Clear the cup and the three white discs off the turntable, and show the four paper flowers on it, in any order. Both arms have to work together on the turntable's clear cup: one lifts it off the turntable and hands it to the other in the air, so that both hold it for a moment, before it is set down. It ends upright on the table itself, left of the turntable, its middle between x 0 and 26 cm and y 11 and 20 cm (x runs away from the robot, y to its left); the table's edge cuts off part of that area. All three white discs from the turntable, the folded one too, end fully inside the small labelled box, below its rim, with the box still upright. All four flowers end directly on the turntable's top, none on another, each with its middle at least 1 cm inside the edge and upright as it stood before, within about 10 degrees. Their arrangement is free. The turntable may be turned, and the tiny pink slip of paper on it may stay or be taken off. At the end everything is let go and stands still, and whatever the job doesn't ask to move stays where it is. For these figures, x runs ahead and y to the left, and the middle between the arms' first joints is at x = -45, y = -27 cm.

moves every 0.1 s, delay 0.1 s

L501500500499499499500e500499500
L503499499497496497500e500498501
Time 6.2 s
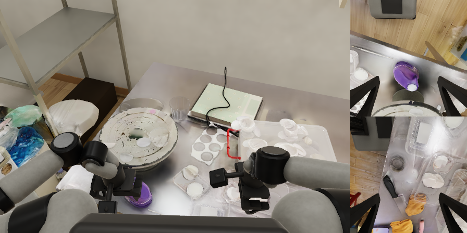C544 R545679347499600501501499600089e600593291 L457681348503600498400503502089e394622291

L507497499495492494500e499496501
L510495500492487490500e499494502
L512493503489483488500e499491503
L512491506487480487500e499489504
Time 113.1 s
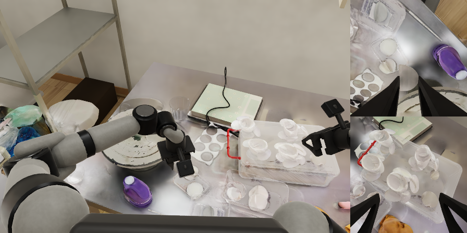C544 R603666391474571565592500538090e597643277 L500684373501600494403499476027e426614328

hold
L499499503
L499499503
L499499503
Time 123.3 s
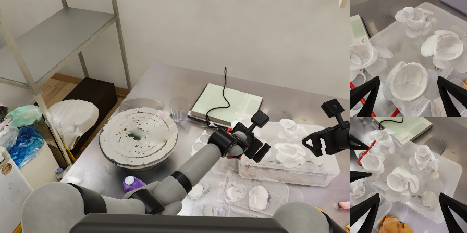C544 R603666391474571565592500538090e597643277 L567688405564562547558501419088e477648322

L504507502
L502503501
L502500501
hold
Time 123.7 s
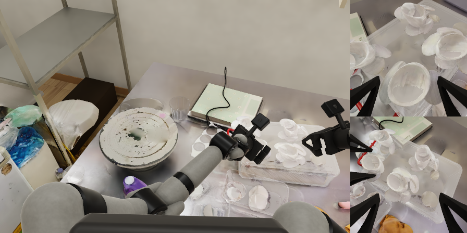C544 R603666391474571565592500538090e597643277 L567691406563562547559501419088e479648322

hold
L502499500500501499495
L502499501500501499495
L501499500500501500492
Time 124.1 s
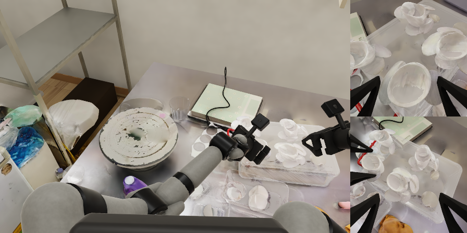C544 R603666391474571565592500538090e597643277 L567692406564561546558501419083e479647322

L501498500501501500492
L501498500501501500492
L500498500501500500492
L500498500501500500492
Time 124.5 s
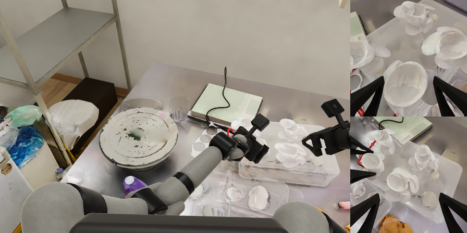C544 R603666391474571565592500538090e597643277 L567692406564561546558501419072e479647322

L500500500500501500492
L500500500500501500492
L500499500501501500492
L501498500501500500492
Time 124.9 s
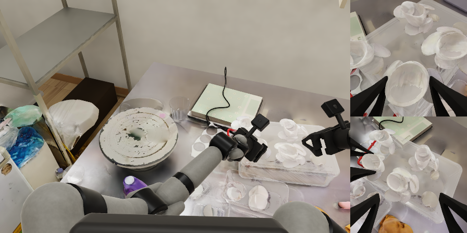C544 R603666391474571565592500538090e597643277 L567692405564561546558500419060e479647322

L500499500501500500492
L500499500500501500495
L500500500500501500495
L500494500500500501506
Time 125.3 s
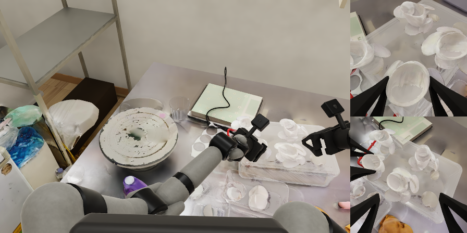C544 R603666391474571565592500538090e597643277 L567692405564561546558500419059e479647322

L501488500
L501485500
L501483501
L501482500
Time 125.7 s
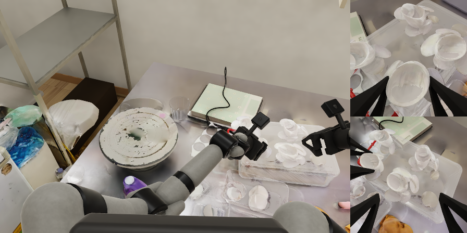C544 R603666391474571565592500538090e597643277 L567688405564562546559499419059e479647322

L500482500
L500483500
L500486500
L500486500
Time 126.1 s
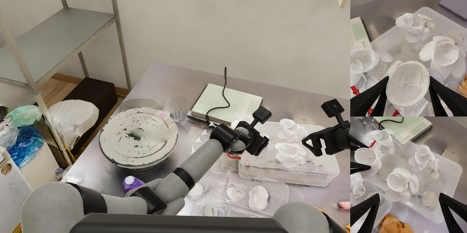C544 R603666391474571565592500538090e597643277 L567682406564562546559500419059e478647323

L500485500
L500483500
L501481500
L501482500
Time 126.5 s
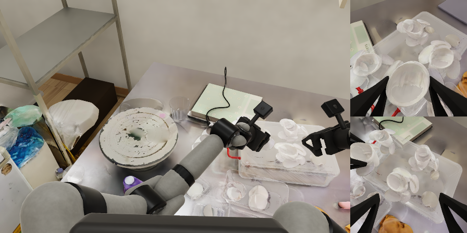C544 R603666391474571565592500538090e597643277 L567677405564562546559500419059e478646323

L501486500
L501491500
L500495500
L500496500
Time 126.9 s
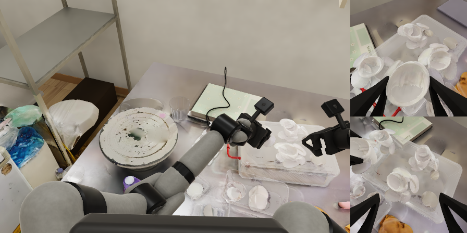C544 R603666391474571565592500538090e597643277 L567675406563562546559500419059e478645324

L501496500
L501496499
L501496499
L501496500
L501497500
L500498500
L501497500
L501497499
L501497499
L500497500
L501497500
L498495503501500499500e498500501
L491492513502499498500e497500501
L480486527503497496500e496500502
L466481540504495495500e494501503
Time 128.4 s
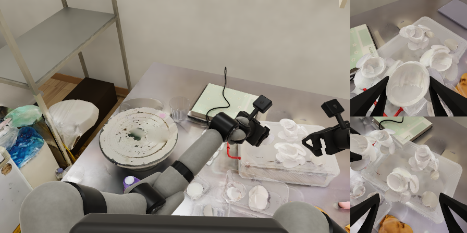C544 R603666391474571565592500538090e597643277 L563672411564560548561499421059e477645324

L454478546505494494500e493501503
L441479550506493495500e492502502
L428483550506493496500e491502502
L418487546505492498500e490502502
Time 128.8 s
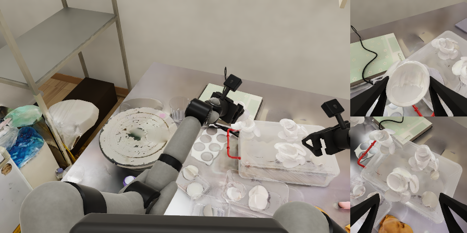C544 R603666391474571565592500538090e597643277 L540664432563551558569499427059e475645326

L408492539504492500500e490503502
L403498529503492501500e490503501
L399505519501492503500e489504500
L401513508498493504500e490504499
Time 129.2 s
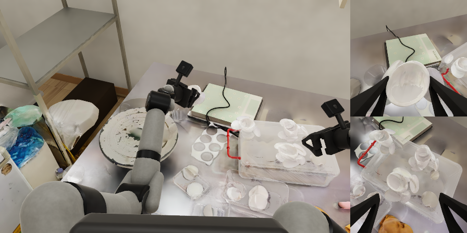C544 R603666391474571565592500538090e597643277 L500664447554550568577501437059e471646326

L406516498496493504500e491503499
L416516490495494504500e492504498
L428516485495495504500e493504498
L441515483495496503500e494503498
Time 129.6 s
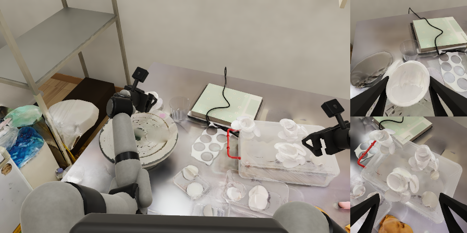C544 R603666391474571565592500538090e597643277 L464672445545558568583501445059e468648326

L458511485496498502500e495503498
L477505491e497502499
L491499497e499501500
L498496500
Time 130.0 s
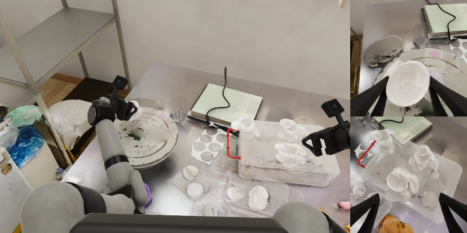C544 R603666391474571565592500538090e597643277 L452676441542561567585500447059e467649326

L499496500
L499496500
L499496501
L500497501
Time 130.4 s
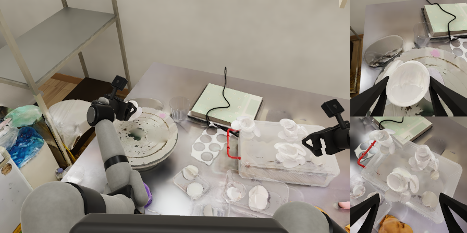C544 R603666391474571565592500538090e597643277 L452676441542561567584500447059e467649325

L500497501
L499496501
L499496501
L499496501
L499496501
L499496501
L500498500
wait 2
L499497501
L499503501
L500511500
L499515500
L500518499
L499519499
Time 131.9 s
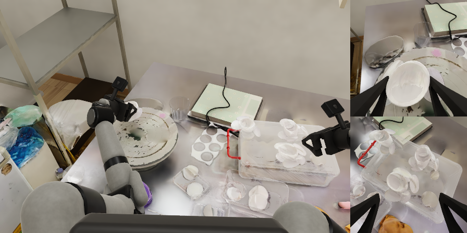C544 R603666391474571565592500538090e597643277 L452679442542561567584501446059e466649325

L499513499
L499510499
L499509500
L500510500
